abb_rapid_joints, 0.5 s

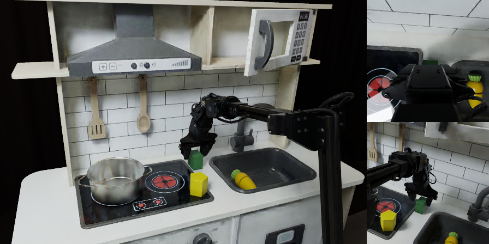R joints 1 18 -7 -3 57 2, 431 -1 44, 38 0 -92, 0 -100 0, 46. Camera -183 337 398, 84 -41 -36, -43 -90 3
MoveAbsJ [1.1,17.7,-7.4,-3.3,56.9,2.0], vmax, fine, tool0;
g_MoveTo 45.9;

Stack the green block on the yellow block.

MoveAbsJ [1.1,19.1,-7.2,-3.3,56.2,2.2], vmax, fine, tool0;
g_MoveTo 0.0;
